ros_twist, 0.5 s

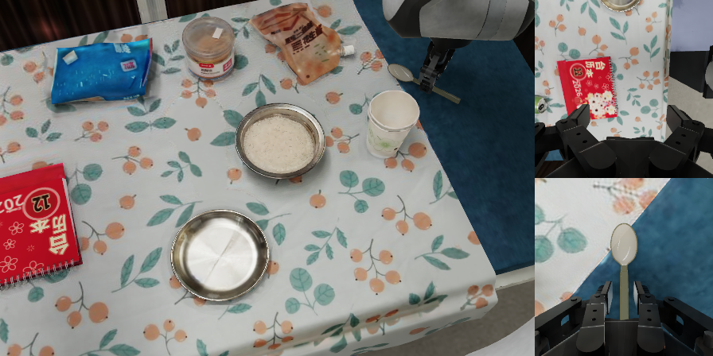R 555 -410 31, 0 0 -100, 72 -70 -1, 26. L 327 244 309, -1 2 -100, -100 2 1, 85. Camera 6 25 814, 47 -13 -87, -25 -97 1

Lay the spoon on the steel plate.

right_twist: {linear: {x: -0.001, y: -0.001, z: -0.012}, angular: {x: 0.00, y: 0.00, z: 0.00}}
right_gripper: {position: 0.026}
left_twist: {linear: {x: 0.000, y: 0.000, z: 0.000}, angular: {x: 0.00, y: 0.00, z: 0.00}}
left_gripper: {position: 0.085}
